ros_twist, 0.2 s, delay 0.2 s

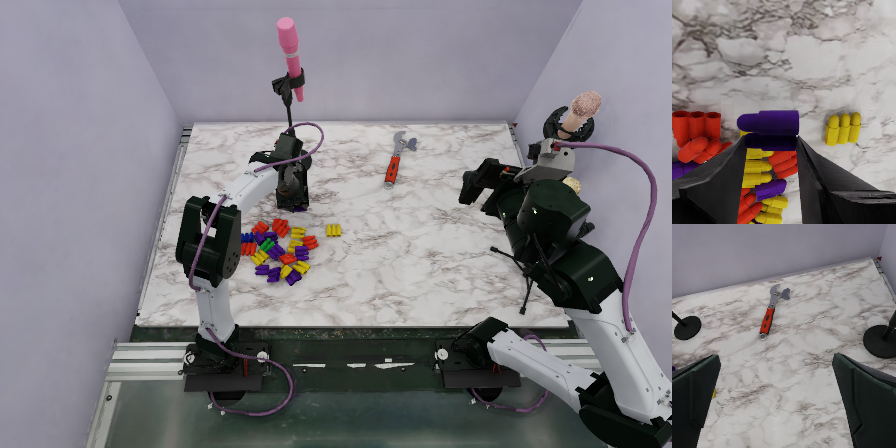R 242 -251 403, 99 -4 -15, -7 -98 -18, 87. L 399 141 75, 36 -16 -92, 1 -98 18, 36. Camera -174 46 947, 51 -1 -86, -1 -100 0

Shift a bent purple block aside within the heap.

right_twist: {linear: {x: 0.000, y: 0.000, z: 0.000}, angular: {x: 0.00, y: 0.00, z: 0.00}}
right_gripper: {position: 0.087}
left_twist: {linear: {x: 0.009, y: -0.004, z: -0.062}, angular: {x: 0.14, y: 0.01, z: -0.15}}
left_gripper: {position: 0.021}
